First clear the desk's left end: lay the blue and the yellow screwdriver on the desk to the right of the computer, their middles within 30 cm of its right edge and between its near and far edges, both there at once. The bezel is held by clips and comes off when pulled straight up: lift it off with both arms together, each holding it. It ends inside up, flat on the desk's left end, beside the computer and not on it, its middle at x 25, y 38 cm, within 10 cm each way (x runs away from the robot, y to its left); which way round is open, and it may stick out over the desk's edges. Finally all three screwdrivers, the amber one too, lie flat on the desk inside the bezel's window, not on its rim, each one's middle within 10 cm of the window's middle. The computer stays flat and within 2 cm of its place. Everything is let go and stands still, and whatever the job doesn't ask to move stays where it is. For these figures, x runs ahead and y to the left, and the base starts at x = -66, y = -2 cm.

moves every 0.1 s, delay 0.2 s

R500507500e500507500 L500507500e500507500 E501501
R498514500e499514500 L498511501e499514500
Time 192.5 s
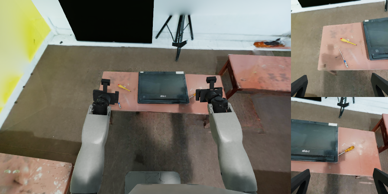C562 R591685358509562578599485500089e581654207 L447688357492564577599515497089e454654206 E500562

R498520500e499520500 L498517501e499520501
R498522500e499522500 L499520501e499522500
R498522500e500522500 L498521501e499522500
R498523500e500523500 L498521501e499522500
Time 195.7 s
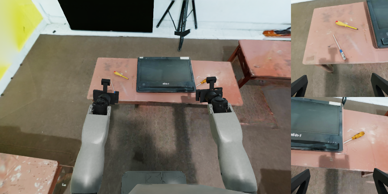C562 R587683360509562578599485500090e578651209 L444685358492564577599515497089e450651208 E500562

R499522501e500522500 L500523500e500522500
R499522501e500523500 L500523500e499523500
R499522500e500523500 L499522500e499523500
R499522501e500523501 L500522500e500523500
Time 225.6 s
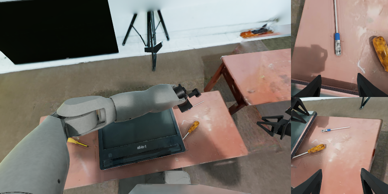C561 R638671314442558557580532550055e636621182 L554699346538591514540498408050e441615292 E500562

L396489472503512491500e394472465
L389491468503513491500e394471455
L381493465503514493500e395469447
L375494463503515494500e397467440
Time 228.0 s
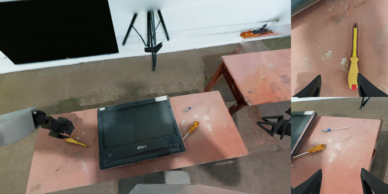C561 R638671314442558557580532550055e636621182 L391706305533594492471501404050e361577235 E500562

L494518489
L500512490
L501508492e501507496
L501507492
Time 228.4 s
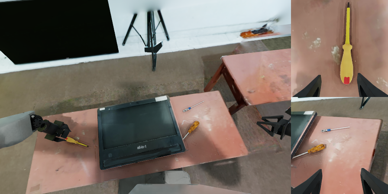C561 R638671314442558557580532550055e636621182 L386711303532594491471501404050e362579235 E500562

L502509488
L502509487
L502505494
L501502499
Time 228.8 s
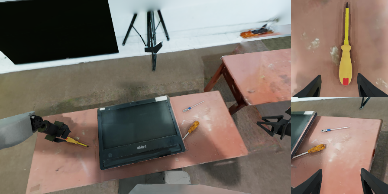C561 R638671314442558557580532550055e636621182 L387713301532594490471500404050e362580235 E500562

hold
hold
L500502499
L500502499
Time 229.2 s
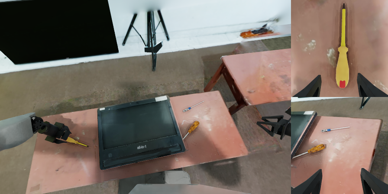C561 R638671314442558557580532550055e636621182 L387713301532594490471500404050e362580234 E500562

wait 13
L501504498
L503506497
L505507496500501500500
L505507497
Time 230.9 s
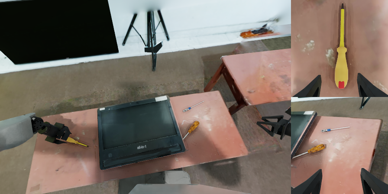C561 R638671314442558557580532550055e636621182 L387713300532594490471499404050e362580234 E500562

L505507497
L504506497
L503508496
L501509497500501500500
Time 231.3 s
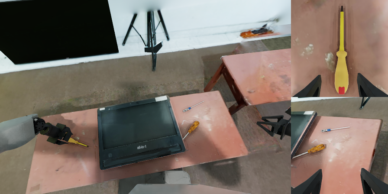C561 R638671314442558557580532550055e636621182 L389715300533594490470500405050e362582235 E500562

L502510497
L503510498
L502510497
L501508497
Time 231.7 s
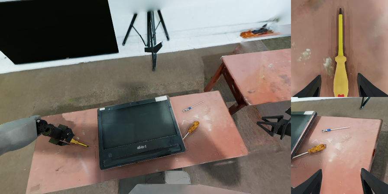C561 R638671314442558557580532550055e636621182 L390717299533594489469500405050e363583235 E500562

L501508497
L500509499
L499510499
L500510499
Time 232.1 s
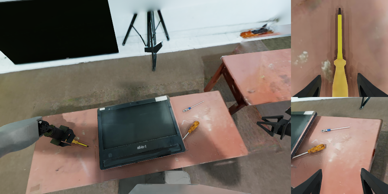C561 R638671314442558557580532550055e636621182 L391720299533594489469500405050e364584236 E500562

L501510499
L501509499
L500507499
L500506498
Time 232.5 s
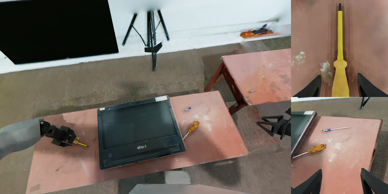C561 R638671314442558557580532550055e636621182 L391723299533594489469500405050e365586237 E500562

L499506499
L499506499
L500507499
L501507499
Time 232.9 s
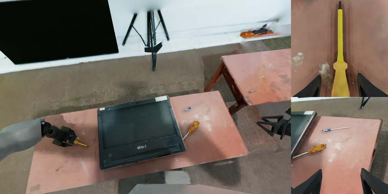C561 R638671314442558557580532550055e636621182 L391724299533594489469500405050e365587237 E500562

L500506498
L500506498
L499505499
L499504499
